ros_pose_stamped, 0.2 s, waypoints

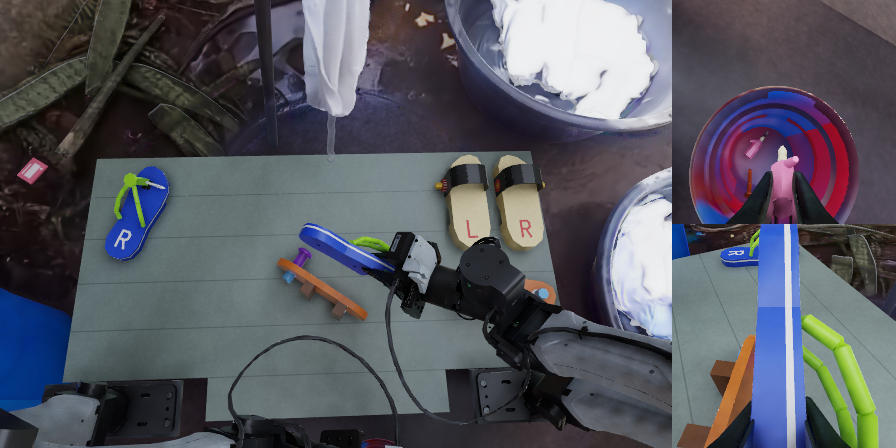R 199 -74 235, 40 83 -39, 90 -43 -1, 20. L -103 -60 205, -32 -61 -72, -94 15 29, 10. Camera 55 3 883, 31 -3 -95, -3 -100 2
right_pose: {position: {x: 0.1994, y: -0.0743, z: 0.2345}, orientation: {x: -0.706, y: -0.441, z: -0.467, w: 0.298}}
right_gripper: {position: 0.0199}
left_pose: {position: {x: -0.1034, y: -0.0599, z: 0.2055}, orientation: {x: 0.642, y: -0.669, z: 0.120, w: 0.354}}
left_gripper: {position: 0.0103}

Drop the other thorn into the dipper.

right_pose: {position: {x: 0.1992, y: -0.0617, z: 0.2376}, orientation: {x: -0.563, y: -0.559, z: -0.533, w: 0.295}}
right_gripper: {position: 0.0000}
left_pose: {position: {x: -0.1203, y: -0.0644, z: 0.2012}, orientation: {x: 0.644, y: -0.670, z: 0.099, w: 0.355}}
left_gripper: {position: 0.0424}
